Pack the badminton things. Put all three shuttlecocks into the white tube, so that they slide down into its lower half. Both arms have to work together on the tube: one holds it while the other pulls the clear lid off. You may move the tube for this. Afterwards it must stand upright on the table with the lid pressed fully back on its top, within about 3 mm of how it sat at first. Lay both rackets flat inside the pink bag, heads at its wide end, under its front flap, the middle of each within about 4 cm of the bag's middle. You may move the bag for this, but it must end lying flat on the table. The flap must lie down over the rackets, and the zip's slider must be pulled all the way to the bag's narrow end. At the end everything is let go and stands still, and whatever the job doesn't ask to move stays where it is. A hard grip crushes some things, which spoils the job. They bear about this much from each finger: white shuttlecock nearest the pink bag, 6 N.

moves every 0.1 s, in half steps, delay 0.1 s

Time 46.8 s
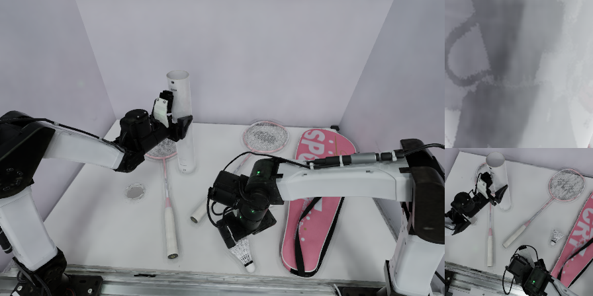C541 R516646332495599516412503453092 L469607415551502586586499449064

R491542504
R491562504
R492574502
R491568504
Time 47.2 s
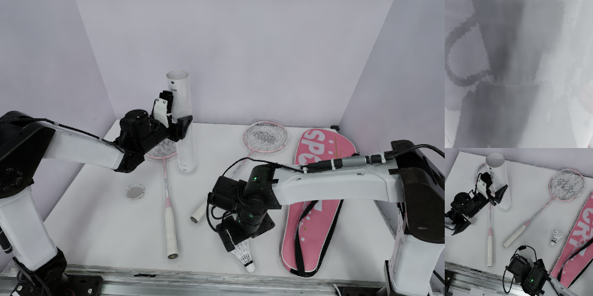C541 R516652332496599515412504453092 L469607414551502586586499449064

R487558507502500505500
R483546507502500508500
R486540506502500508500
R488526505502500505500
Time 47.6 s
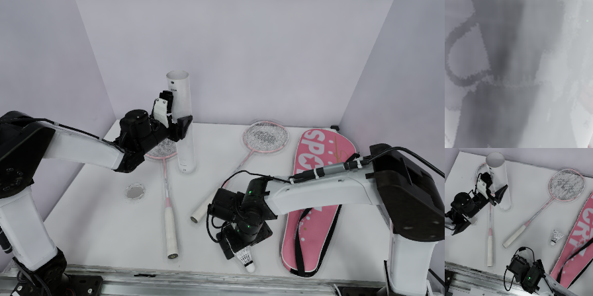C541 R516662332496599515412504453092 L469607414551502586586499449064

R491514504
R489504503
R494500503
R494500503
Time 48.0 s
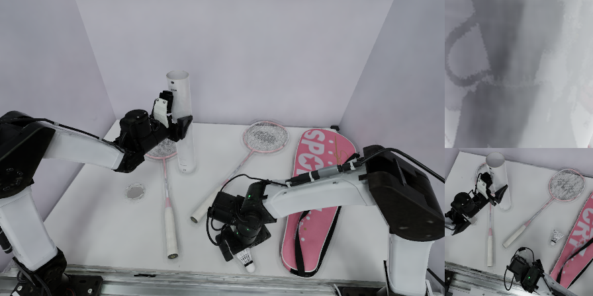C541 R516664332495599516412503453092 L469607414551502586586499449064

R495500502
R495500502
hold
hold
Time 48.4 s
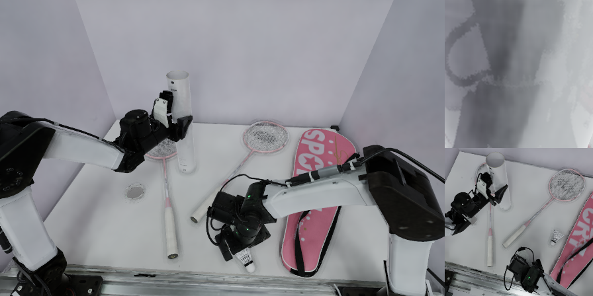C541 R515664332495599516412503453092 L469607414551502586586499449064

hold
hold
hold
R499498502500500500461
R499498502500500500461
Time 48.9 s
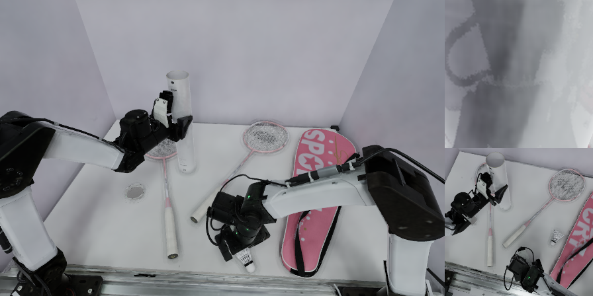C541 R515664332495599516412503453079 L469607414551502586586499449064

R499498502500500500475
hold
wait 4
R498456499
R498414499
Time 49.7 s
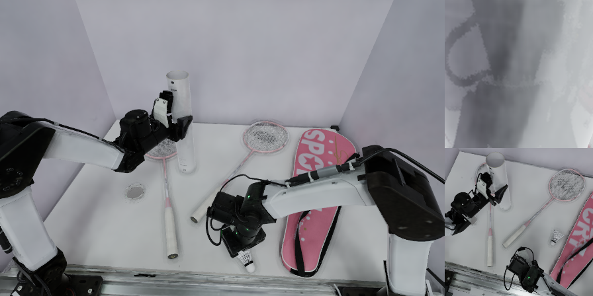C541 R515664332495599516412503453056 L469607414551502586586499449064

R502374501501500503500
R508350502504500505500
R516332508511498508500
R518328517519496512500
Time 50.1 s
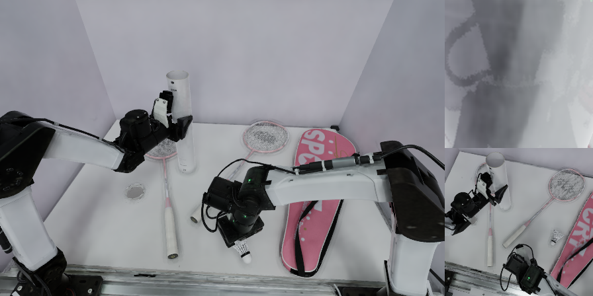C541 R511646334491598518412500453056 L469607414551502586586499449064

R521328534531492519500
R519330546539488525500
R516328560549486531500
R508322574556486539500
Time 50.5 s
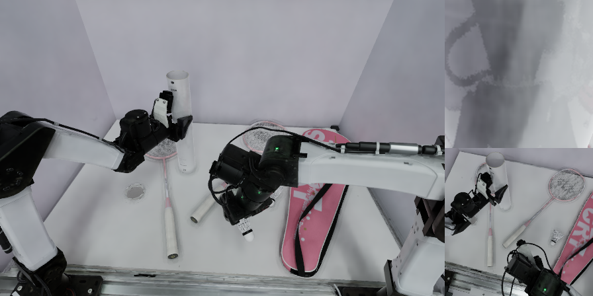C541 R511625338480594529414497450056 L469607414551502586586499449064

R500320581562486542500
R489314585565486548500
R482308585566484551500 L505472496501502503500
R478302584568484552500 L509442491503502506500
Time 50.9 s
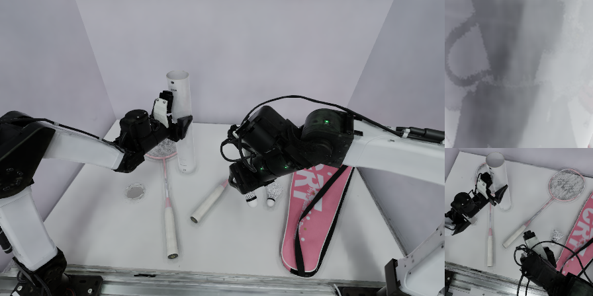C541 R512600349460576551418495443056 L469607414551502586586499449064

R478294584569484554500 L527426474510508515500
R478286581572484556500 L548412460521514525500
R479280577571482558500 L567412447534520529500
R478274572573480559500 L572414441542522531500
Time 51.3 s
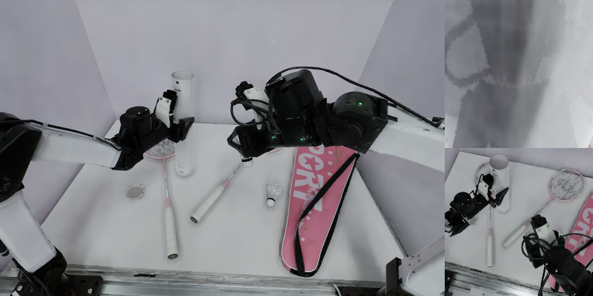C541 R511578363444550566422496438056 L474605409555508583583508445064

R477268565574476562500 L548422460536514521500
R478264559574474562500 L525428479530508511500
R467276557569474557500 L507430495524502501500
R454294557566476551500 L502428501521500495500
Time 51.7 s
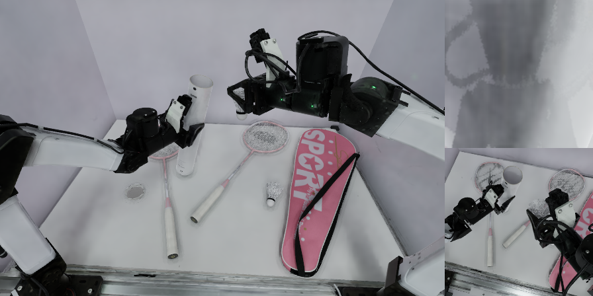C541 R510554374434520573426496433056 L480604404560509580577522440064

R430344560550478538500 L502428501520500492500
R417386558536482526500 L499428502518500491500
R424420546524486515500 L501428503518500491500
R440440532517488511500 L502438501515500492500
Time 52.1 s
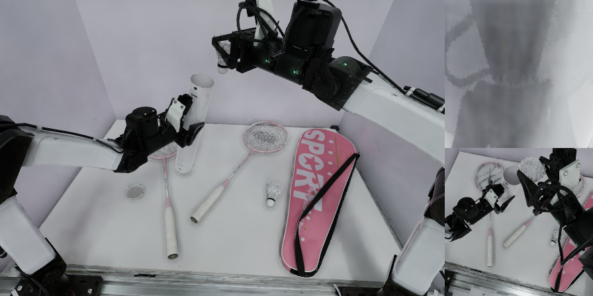C541 R499535387429494570430498429056 L480602404560507580576524440064

R456456520511490506500 L502460501510500494500
R461462518508492502500 L500486500
R468496513506492501500
R473538508505492498500 L502508501
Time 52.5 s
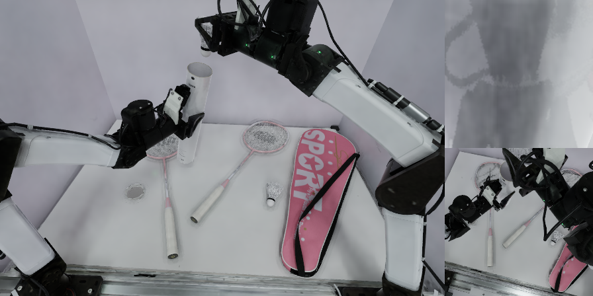C541 R491528393429486569431499428056 L481594404560500580577525442064

R484548501502492496500 L502508501
R497506489507494504500 L500508500
R513440475516494513500 L499510502
R518422471518494517500 L502510501
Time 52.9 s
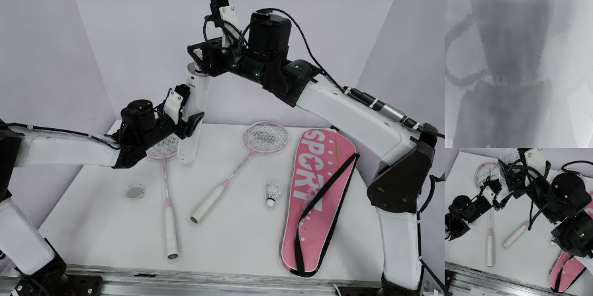C541 R486544397428498569431499428056 L481594404560500580577525442064

R517428473517494516500 L502510501
R517430473516494513500 L502510501
R517436473514494512500 L500510500
R514452478511494508500 L499510502
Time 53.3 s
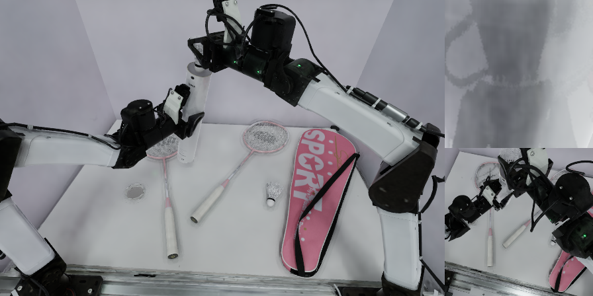C541 R488538395427491568432500427056 L481594404560500580577525442064

R507474488506496506500 L500510500
L500508500
R490526510 L502508501
R488534514494500494500 L500508500
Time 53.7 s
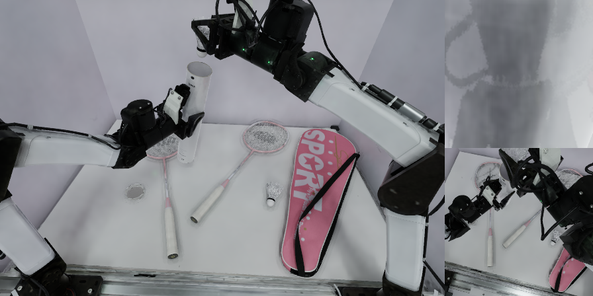C541 R490530392426484565434500425056 L481594404560500580577525442064

R491532513494502494500 L500508500
R492526511496502495500 L500508500
R493522512496502495500 L500508500
R494518511 L500508500
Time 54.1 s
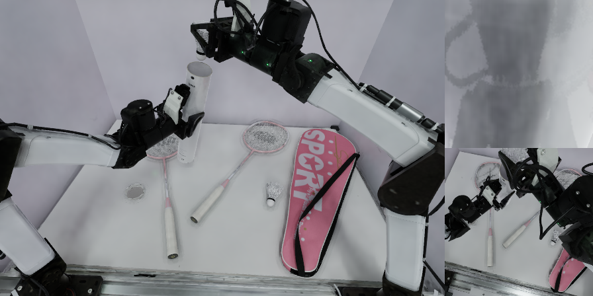C541 R489532392426485565434500425056 L481594404560500580577525442064

R494518511 L500508500
R496514507 L500508500
R498508504 L500508500
L500506500
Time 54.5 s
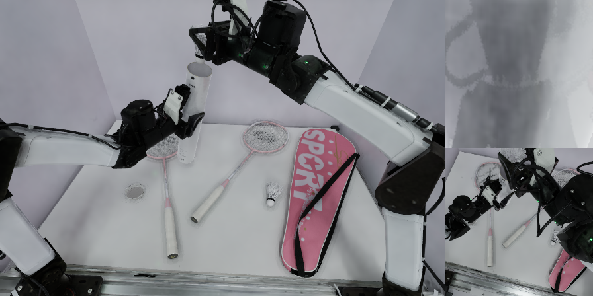C541 R488534393426487566434500425056 L481594404560500580577525442064

R503496499 L500504500
R501494498
R503494499
R503492499
